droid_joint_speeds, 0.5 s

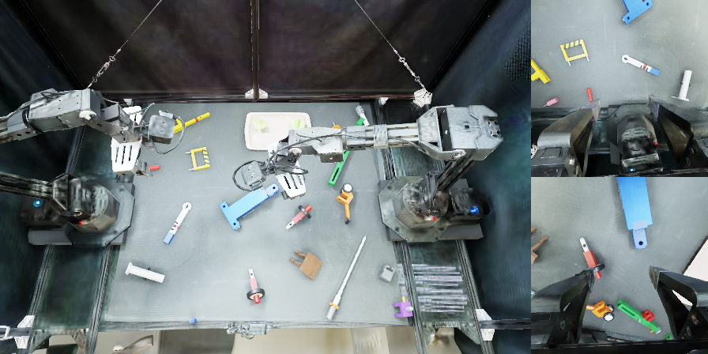R joints -7 7 10 3 68 -26, 34 -71 147, -3 9 -100, 94 33 0, 61. L joints 13 -32 24 -2 86 11, 48 252 272, 1 -22 -98, -100 -2 -1, 61. Camera -319 -5 974, 41 -2 -91, -2 -100 2

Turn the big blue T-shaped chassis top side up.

[0.02, 0.21, -0.18, 0.00, 0.02, -0.08, 0.00, 0.00, 0.00, 0.00, 0.00, 0.00, 0.00, 0.00]
